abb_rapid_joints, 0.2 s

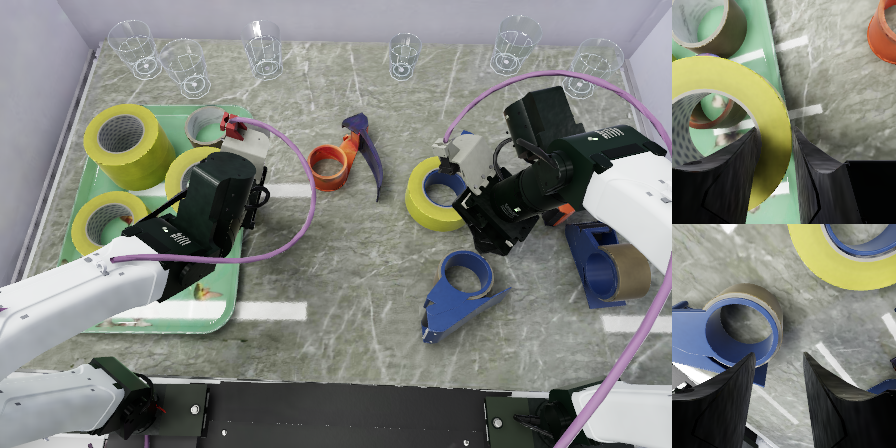R joints 15 85 62 -53 -16 -34, 257 -204 108, 13 32 -94, 80 -60 -9, 38. L joints -34 78 36 4 -27 -3, 328 181 99, 83 0 -55, -17 -95 -25, 27. Camera -1 2 731, 40 3 -92, 3 -100 -2
T_ROB_R: MoveAbsJ [15.4,85.4,62.1,-53.3,-16.0,-34.3], vmax, fine, tool0;
T_ROB_R: g_MoveTo 37.8;
T_ROB_L: MoveAbsJ [-34.3,78.2,35.8,4.2,-26.9,-2.9], vmax, fine, tool0;
T_ROB_L: g_MoveTo 26.6;

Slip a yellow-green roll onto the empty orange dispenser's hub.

T_ROB_R: g_MoveTo 37.6;
T_ROB_L: MoveAbsJ [-36.0,81.2,45.0,-0.7,-27.2,-5.8], vmax, fine, tool0;
T_ROB_L: g_MoveTo 8.8;
